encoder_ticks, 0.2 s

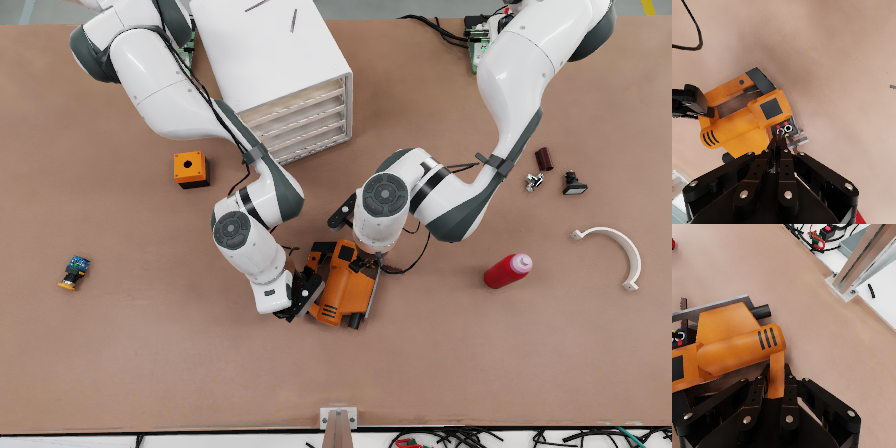R joints 28 64 4 -60 8 145 -31, 726 -60 45, 22 31 -92, 81 -58 0, 25. L joints -19 55 -27 -66 26 116 86, 629 87 107, 0 0 -100, -74 67 0, 10. Camera 868 15 1010, -34 -1 -94, 1 100 -1
2370,2782,2094,1371,2137,3693,1701,25,1829,2673,1738,1301,2339,3366,3028,10

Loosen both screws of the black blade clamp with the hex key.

2370,2782,2094,1371,2137,3693,1701,0,1802,2670,1782,1301,2295,3374,2752,0
